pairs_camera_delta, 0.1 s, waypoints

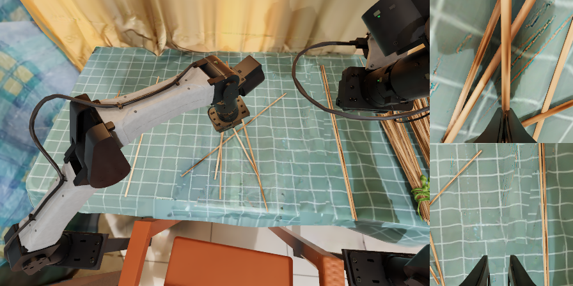R 263 -86 387, 8 -2 100, 99 7 -7, 17. L 51 -58 602, 18 27 94, 90 -44 -5, 3. Camera 542, -3 -43 -90

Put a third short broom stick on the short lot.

R: position x=+0 y=+0 z=-1 rotation rx=+0.2 ry=+0.2 rz=+0.1 grip=+1 | L: position x=+2 y=-14 z=-26 rotation rx=+0.9 ry=+2.1 rz=-0.6 grip=-3
